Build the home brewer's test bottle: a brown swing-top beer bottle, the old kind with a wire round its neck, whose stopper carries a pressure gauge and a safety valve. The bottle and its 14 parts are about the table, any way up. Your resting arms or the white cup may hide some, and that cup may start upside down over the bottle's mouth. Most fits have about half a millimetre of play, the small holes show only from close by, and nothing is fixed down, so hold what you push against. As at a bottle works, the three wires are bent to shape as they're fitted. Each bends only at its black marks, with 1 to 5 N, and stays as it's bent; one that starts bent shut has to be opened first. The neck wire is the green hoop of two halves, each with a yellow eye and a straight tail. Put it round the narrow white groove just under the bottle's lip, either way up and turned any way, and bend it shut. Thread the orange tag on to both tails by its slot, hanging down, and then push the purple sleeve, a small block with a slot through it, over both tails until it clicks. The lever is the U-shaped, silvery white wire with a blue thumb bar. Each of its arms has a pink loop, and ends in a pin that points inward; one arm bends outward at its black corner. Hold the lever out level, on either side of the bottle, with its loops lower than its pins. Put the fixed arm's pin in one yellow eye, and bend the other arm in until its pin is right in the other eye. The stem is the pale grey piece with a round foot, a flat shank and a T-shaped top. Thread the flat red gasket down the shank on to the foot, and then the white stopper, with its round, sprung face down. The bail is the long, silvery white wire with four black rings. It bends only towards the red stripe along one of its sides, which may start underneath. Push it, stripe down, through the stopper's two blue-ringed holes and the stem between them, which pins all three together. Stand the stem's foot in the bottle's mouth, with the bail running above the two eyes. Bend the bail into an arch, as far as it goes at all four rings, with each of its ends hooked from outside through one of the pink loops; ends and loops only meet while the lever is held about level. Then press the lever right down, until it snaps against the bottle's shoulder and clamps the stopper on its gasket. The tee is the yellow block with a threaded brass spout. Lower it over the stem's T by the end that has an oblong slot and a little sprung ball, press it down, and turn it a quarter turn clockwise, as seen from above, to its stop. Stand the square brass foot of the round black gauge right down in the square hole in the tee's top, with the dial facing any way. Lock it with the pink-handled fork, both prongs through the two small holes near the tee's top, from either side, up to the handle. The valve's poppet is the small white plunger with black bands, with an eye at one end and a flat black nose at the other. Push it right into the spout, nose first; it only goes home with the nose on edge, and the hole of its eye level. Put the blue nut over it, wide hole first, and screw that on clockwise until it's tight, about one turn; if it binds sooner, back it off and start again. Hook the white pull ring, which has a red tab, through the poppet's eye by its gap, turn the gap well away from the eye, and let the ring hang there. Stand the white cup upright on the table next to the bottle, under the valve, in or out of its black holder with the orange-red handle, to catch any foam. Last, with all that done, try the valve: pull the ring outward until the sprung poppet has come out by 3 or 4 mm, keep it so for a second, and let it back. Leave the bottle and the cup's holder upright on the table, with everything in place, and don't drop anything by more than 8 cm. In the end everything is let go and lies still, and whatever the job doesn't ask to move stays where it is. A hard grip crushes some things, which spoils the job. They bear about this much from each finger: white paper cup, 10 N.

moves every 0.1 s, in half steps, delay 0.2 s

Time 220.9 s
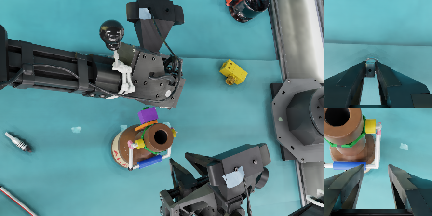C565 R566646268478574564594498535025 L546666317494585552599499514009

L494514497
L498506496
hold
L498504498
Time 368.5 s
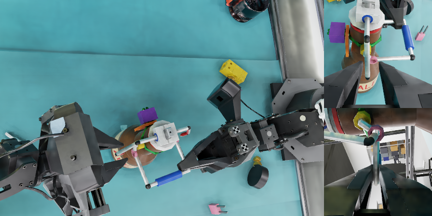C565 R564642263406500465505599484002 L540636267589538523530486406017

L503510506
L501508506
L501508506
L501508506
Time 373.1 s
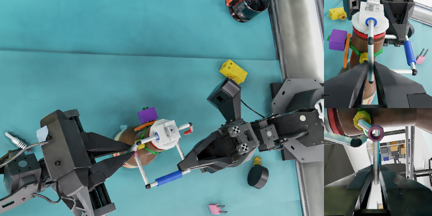C565 R564642263406500465505599484002 L544637268593521531535479409004

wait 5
L500500502
L500500502500502496500
L502502502
L502502502500502496500
hold
L502500504503498492500
L503500506505498488500
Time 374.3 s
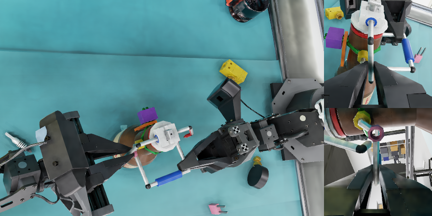C565 R564642263406500465505599484002 L544638268594520529533478408004

L504500504505498487500
L504498502505496487500
L504498502505496487500
L504498502505496487500
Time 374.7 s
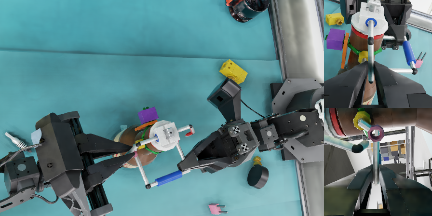C565 R564642263406500465505599484002 L544638268594514530533479408004

L504498504505498487500
L504500504505498488500
L506498505505496488500
L504500504505496488500
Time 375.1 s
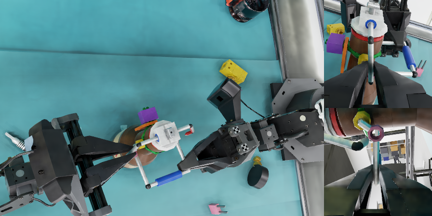C565 R564642263406500465505599484002 L545638268594505532533479408004

L506500503503496486500
L506500503503496486500
L506500505501498492500
L506500503
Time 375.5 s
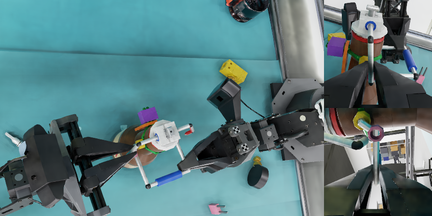C565 R564642263406500465505599484002 L545638269594497534533480408004

L506498503
L504500504
L506498503
L504500504
L504500504
L504500504
L504498502
L504498502
L504500504
L504500504
L502500504
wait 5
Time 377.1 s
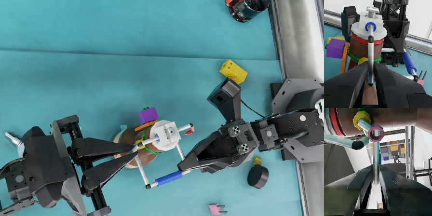C565 R564642263406500465505599485002 L545637269594495534532480408004

L502500504
L502500504
L504500504
L503502506
L506500505
L504500504
L504500504
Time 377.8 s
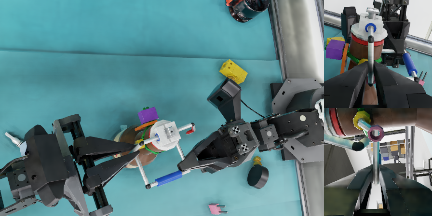C565 R564642263406500465505599485002 L546637269594494534532479408004

L502502504
hold
hold
hold
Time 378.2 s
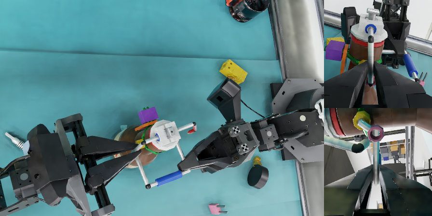C565 R564642263406500465505599485002 L547637269594495534532479408004

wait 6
R502500500500500500516 L500498502500498500490
R500500500498502500516
R500500500498502500512
hold
R502500496
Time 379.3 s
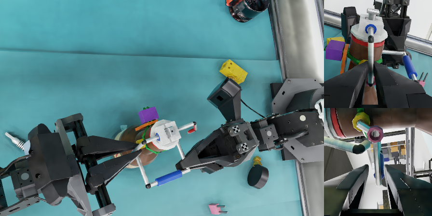C565 R564642264406500466505599484016 L547638269594495534533479408004

hold
R502500496
hold
hold
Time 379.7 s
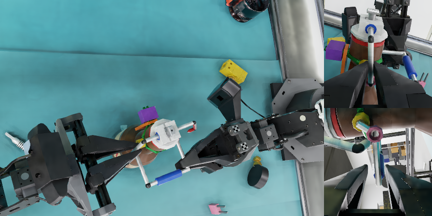C565 R564642264406500466505599484017 L547638270594495535533479408004

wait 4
R535500512
R566500523
R567488515506494505500
R552478504509486507500
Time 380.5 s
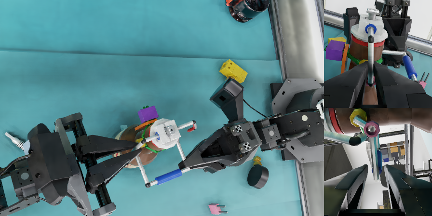C565 R567643264406500466506599484017 L547638270594495535533479408004

R538466486529472513500
R533458473546460521500
R532462479577452528500
R531472489603450537500
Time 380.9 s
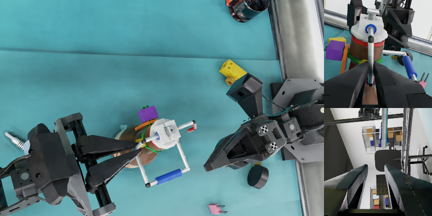C565 R577639262411500454503600494017 L547638270594495535533479408004

R518484522614460540500
R507496549615472539500
R493502582615486537500
R483500603615494537500
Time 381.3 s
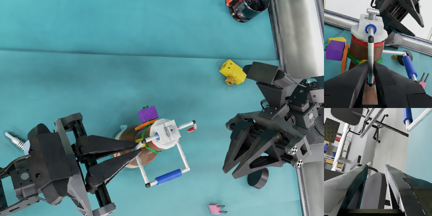C565 R583635261427518434478585548017 L547638270594495535533479408004

R473494602595502530500
R466488591576506522500
R444486554545506515500
R425486528523504509500
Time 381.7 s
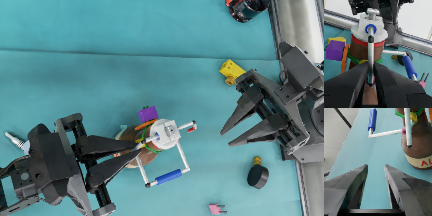C565 R582636276424542449462536585017 L547638270594495535533479408004

R440488514510504505500
R465490506
R481490506
R485490506
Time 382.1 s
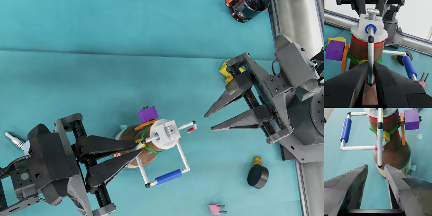C565 R574636281422546457462521590017 L547638270594495535533479408004

R487490505
R487490505
R489492505
R494494501
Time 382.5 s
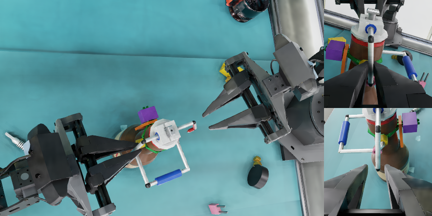C565 R573635281422545458463520591017 L547638270594495535533479408004

R498498502
hold
hold
hold
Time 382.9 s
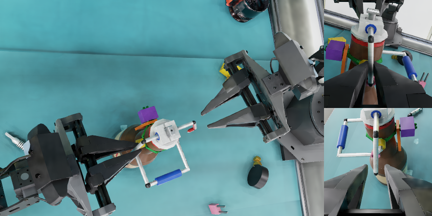C565 R572634281421545458463520591017 L547638270594495535533479408004

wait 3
R494502497
R489506493
R485508490
R485508488
R489506491
R489506493
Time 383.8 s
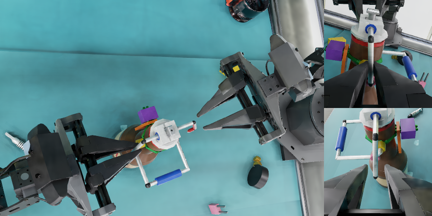C565 R570635281421545458463519591017 L547638270594495535533479408004

R487506493
R489506493
R495504493
hold
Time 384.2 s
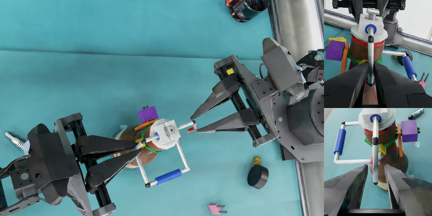C565 R568637279421545458463519591017 L547638270594495535533479408004

hold
hold
R500500500500500498494
R500500500500500498494
R500502498500500498491
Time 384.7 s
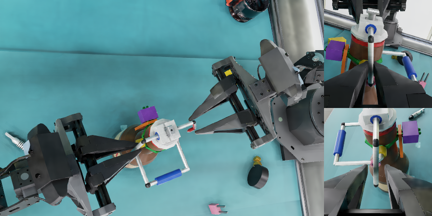C565 R568637279421545458463520591017 L547638270594495535533479408004

R500500498500500500493
R500500500500500500495
hold
hold
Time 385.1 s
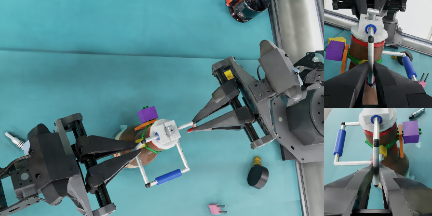C565 R568637279421545458463519591004 L547637270594495535533479408004

hold
R500500500500500500504
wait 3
R498500500498502504500
R498502498495504510500
R498504496493504511500
R498504496491506513500
R498506496491506513500
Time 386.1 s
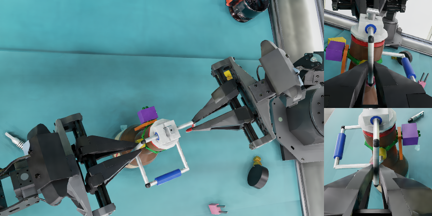C565 R567637279419542459463519591004 L546637270594495535533479408004

R498506496491506511500
R499506494491506511500
R499506494493504511500
R501508494493504509500
